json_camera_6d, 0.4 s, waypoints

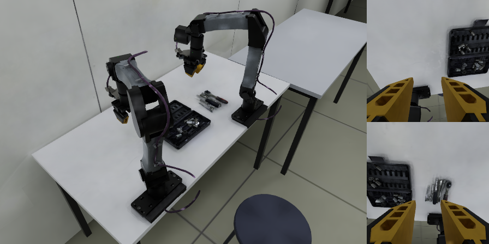R 50 -236 1284, -6 73 68, 63 -50 60, 41. L -198 -20 1014, -2 66 75, 73 -51 46, 47. Camera 854, 0 -74 -67
{"right": {"position": [0.050, -0.236, 1.284], "rotation": [-0.778, -0.459, 0.430, 0.626, -0.500, 0.599], "gripper": 0.041}, "left": {"position": [-0.198, -0.020, 1.014], "rotation": [-0.687, -0.558, 0.465, 0.726, -0.507, 0.464], "gripper": 0.047}}

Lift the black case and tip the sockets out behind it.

{"right": {"position": [-0.012, -0.108, 1.301], "rotation": [-0.729, -0.259, 0.634, 0.672, -0.447, 0.590], "gripper": 0.032}, "left": {"position": [-0.092, 0.027, 1.138], "rotation": [-0.695, -0.273, 0.665, 0.674, -0.568, 0.472], "gripper": 0.032}}
